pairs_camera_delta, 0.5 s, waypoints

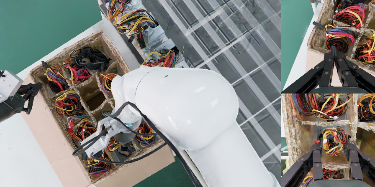R -68 149 1043, -14 38 91, -53 -81 26, 38. L -303 -21 1038, 42 -37 83, 78 61 -13, 0. Camera 1305, 0 -20 -98

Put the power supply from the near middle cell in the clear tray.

R: position x=+0 y=+0 z=+2 rotation rx=-0.1 ry=-0.1 rz=+0.1 grip=-38 | L: position x=+0 y=+3 z=+2 rotation rx=-0.3 ry=+0.0 rz=+0.1 grip=+1
